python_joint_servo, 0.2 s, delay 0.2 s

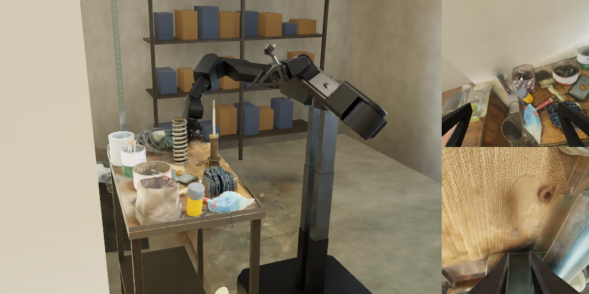R joints -93 44 116 -94 -58 34 67, 455 -268 58, 20 -25 -95, 98 7 18, 23. L joints 94 -75 -55 141 66 43 -81, 349 303 436, 93 0 -37, -12 -95 -30, 99. Camera 975 1695 767, -31 -89 -34, -94 33 0
right.servo_j([-1.622, 0.773, 2.018, -1.633, -1.014, 0.598, 1.165])
right.gripper.move(0.023)
left.servo_j([1.645, -1.302, -0.956, 2.455, 1.149, 0.755, -1.415])
left.gripper.move(0.099)

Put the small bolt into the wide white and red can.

right.servo_j([-1.606, 0.770, 2.021, -1.621, -1.001, 0.582, 1.152])
right.gripper.move(0.024)
